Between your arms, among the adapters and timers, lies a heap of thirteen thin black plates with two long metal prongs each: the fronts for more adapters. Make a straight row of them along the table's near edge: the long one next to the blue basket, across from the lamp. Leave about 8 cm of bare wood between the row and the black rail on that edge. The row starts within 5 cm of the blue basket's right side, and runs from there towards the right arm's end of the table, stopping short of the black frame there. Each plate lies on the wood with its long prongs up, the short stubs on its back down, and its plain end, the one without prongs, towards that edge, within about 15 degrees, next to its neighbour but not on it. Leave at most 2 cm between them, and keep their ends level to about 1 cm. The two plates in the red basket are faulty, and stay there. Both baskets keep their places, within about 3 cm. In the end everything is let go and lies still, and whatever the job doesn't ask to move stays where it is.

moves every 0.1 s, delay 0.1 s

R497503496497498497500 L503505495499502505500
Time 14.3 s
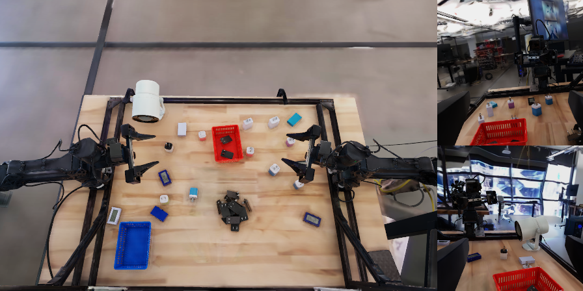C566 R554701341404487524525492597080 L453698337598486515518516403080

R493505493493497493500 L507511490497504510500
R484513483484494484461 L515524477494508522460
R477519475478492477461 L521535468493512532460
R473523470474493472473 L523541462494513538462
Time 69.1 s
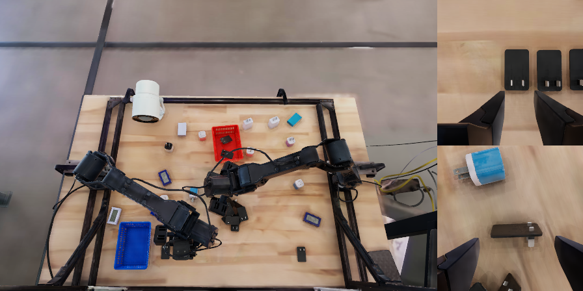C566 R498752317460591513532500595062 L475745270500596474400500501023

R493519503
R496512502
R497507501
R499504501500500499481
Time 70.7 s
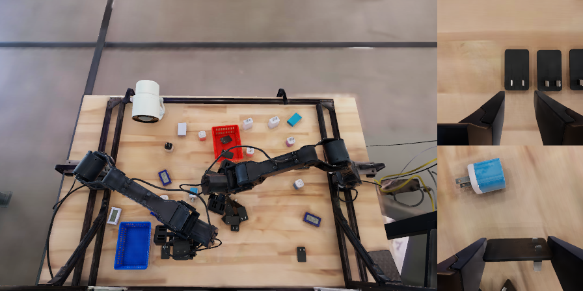C566 R498747318461591512530500595050 L475745270500596474400500501023

R500496499
hold
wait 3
R498502501
R495505503501500499500
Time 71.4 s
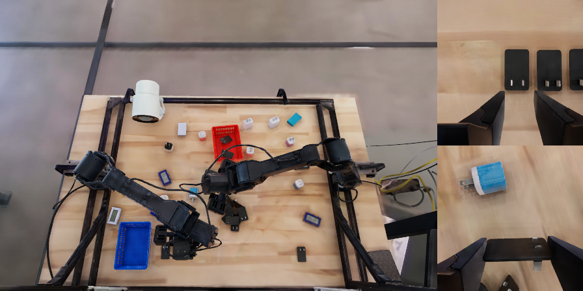C566 R497746318461591512530500595050 L475745270500596474400500501023

R495516503
R496524502
R498525501
R499520501
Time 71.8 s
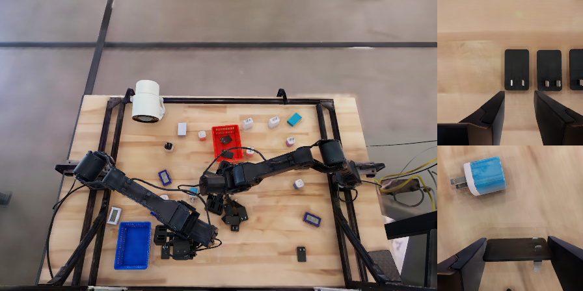C566 R496754318462591513531500595050 L475745270500596474400500501023

R500513500
R501508500
R500503501501500500514
R500501501501500500513
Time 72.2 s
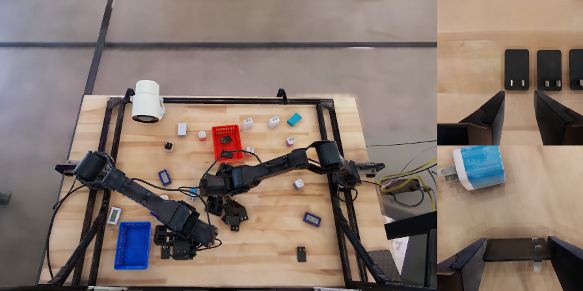C566 R495757318461591513531499595053 L475745270500596474400500501023

R501501500500500499510
hold
hold
hold
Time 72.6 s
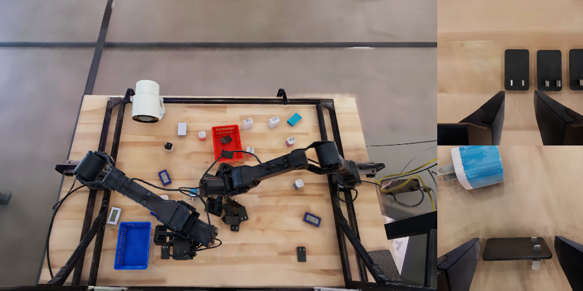C566 R496757318462591513531499595062 L475745270500596474400500501023

hold
R501495500
R502491499
R503478499
R504468499
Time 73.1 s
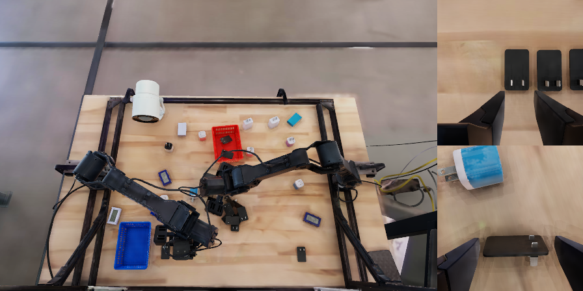C566 R496754318462592514531498595062 L475745270500596474400500501023

R504471499
R503482499
R501493500
R499496500
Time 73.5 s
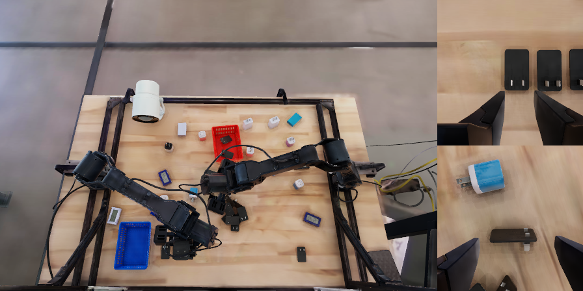C566 R498746318462592513530499595062 L475745270500596474400500501023

R499499500
hold
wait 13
R508498499500498501500
R516496497500496501500
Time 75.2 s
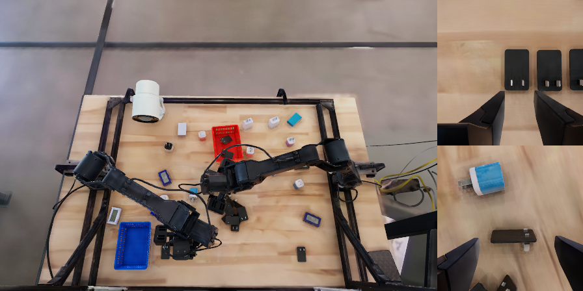C566 R498745318462591513530499595062 L475745270500596474400500501023

R537491495500490502500 L500500501
R555486494500486503500
R565485493500483503500 L498496510499491497507
R566485493500483503500 L498492519498481495507
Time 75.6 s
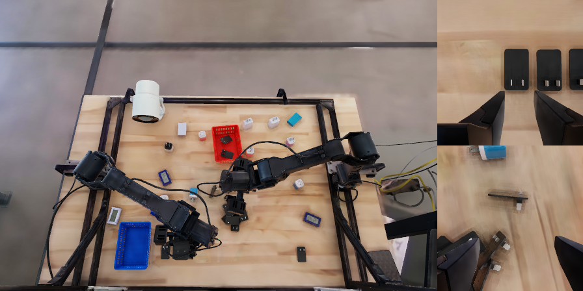C566 R517740316457590506514500599062 L474745271502596473400501499025

R567484492500482504500 L497486536494465491505
R566484493500482504500 L495481548491454489500
R566484492500483503500 L494478554487448487500
R566484492500483503500 L494477556484447487500
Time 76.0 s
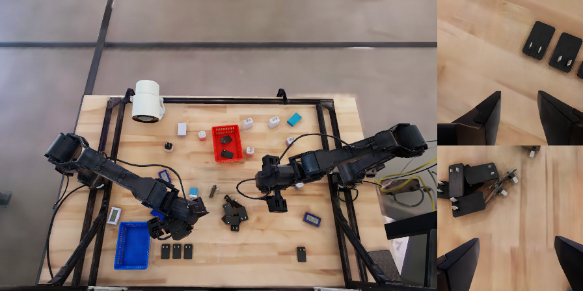C566 R540734314452588495492501600062 L473739286528592473414511451029

R540491495500490502500 L493478554481450486500
R514498499500497501500 L493479553479452485500
R476507503500507499500 L495486538485466489500
R450515505500514498500 L497491523490479494500
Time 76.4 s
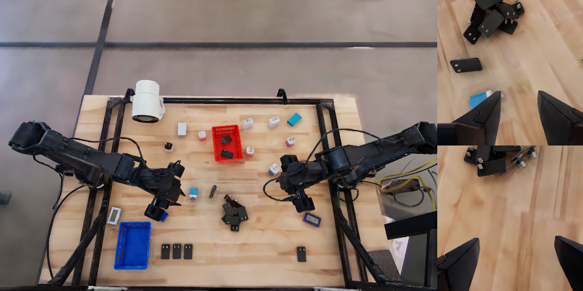C566 R553730312451587489481501598062 L471730306560578483467505406029

R437518507500518498500 L499496509496492497500
R437518506500517497500 L499499504498497499500
R437518506500517497500
R437518507500518497500
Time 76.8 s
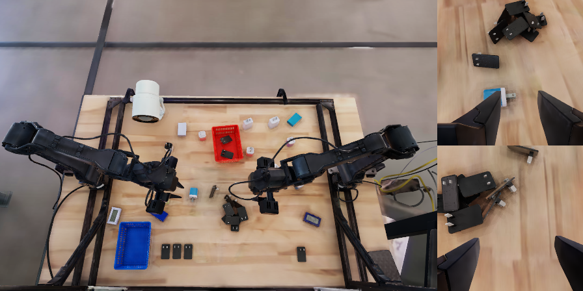C566 R529738314454589501503501600062 L470728310566574487479501402029

R438517507499518497500
R439516506499517497500
R457513505500512498500
R474508504500507499500
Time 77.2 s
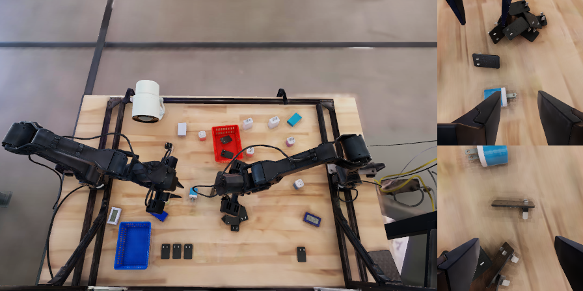C566 R505745316459591510527501596062 L470728310566574487479501402029

R489504502
R497501501
hold
hold
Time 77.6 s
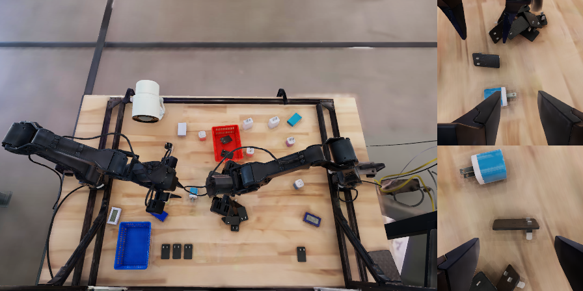C566 R501747316460591512531501595062 L470729310566574487479501402029

hold
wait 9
R497505501
R495510502
R492516503501501500500
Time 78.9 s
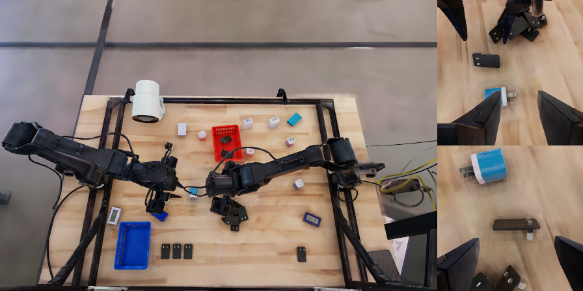C566 R500749317460591512531501595062 L470729310566574487479501402029

R490521504
R491521504
R492517503
R495511502
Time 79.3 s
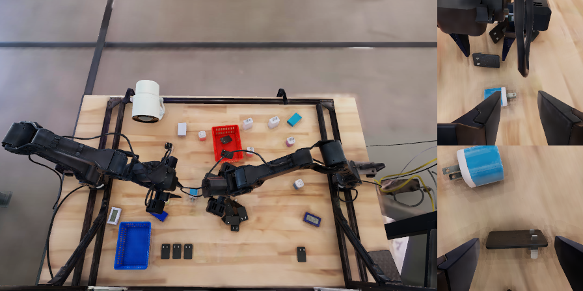C566 R497756318461591514532500595062 L470729310566574487479501402029

R496508502
R499504501500500499481
R500501500500500499481
R500500499500499500488
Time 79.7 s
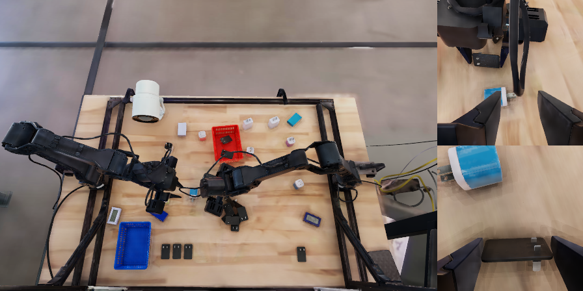C566 R496758319461591514532499595050 L470729310566574487479501402029

R500501500500499500494
R500501500500500500494
R500500500500500500494
R501497500500500500504
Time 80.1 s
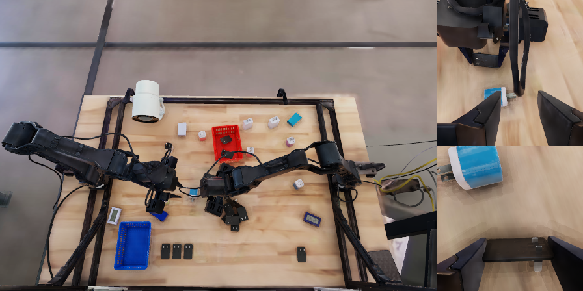C566 R496758319461591514532499595050 L470729310566574487479501402029

R501493499
R503482499
R504471497
R503471498
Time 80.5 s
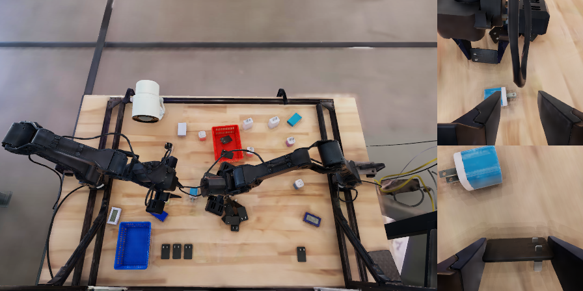C566 R497752318461591514531499595050 L470729310566574487479501402029

R503478499
R502490499
R500496500
hold
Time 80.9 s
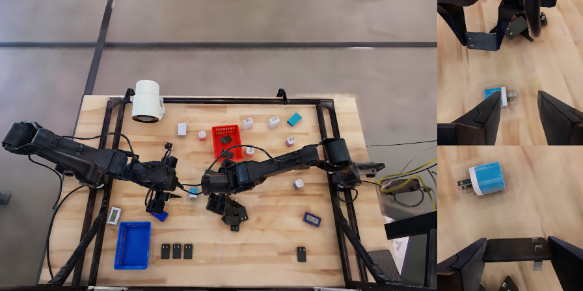C566 R497746318461591513531499595050 L470729310566574487479501402029

hold
R502498499504494498500
R503495498509488497500
R506489496521473492500
R508485495531461488500
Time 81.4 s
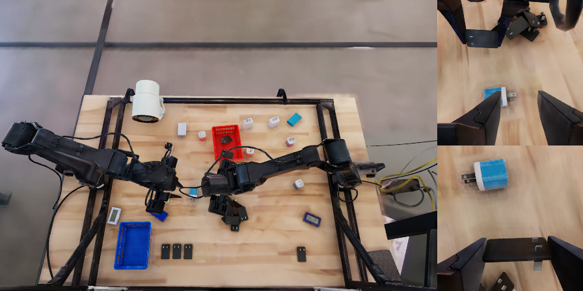C566 R498745317462591517519490598050 L470729310566574487479501402029

R510481494535454483500
R510482494535454481500
R510481494535454479500 L501500499
R510481493535454478500 L502499500499499501500
